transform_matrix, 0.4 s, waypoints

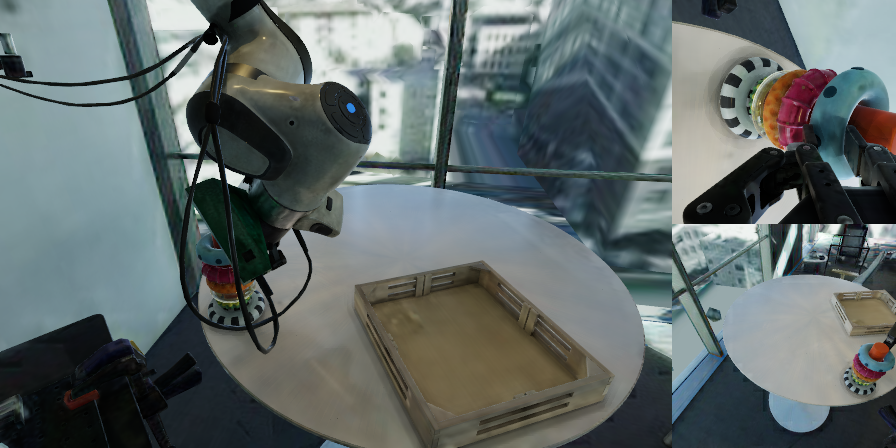R 409 89 162, -13 66 -74, -10 73 67, 26. Camera 206 -425 495, 55 69 -48, 78 -63 -1
matrix: -0.987 -0.105 -0.126 0.409 -0.162 0.731 0.663 0.089 0.023 0.674 -0.738 0.162; gripper: 0.026

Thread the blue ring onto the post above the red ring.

matrix: -0.985 -0.123 -0.125 0.411 -0.175 0.735 0.655 0.091 0.011 0.666 -0.745 0.151; gripper: 0.013
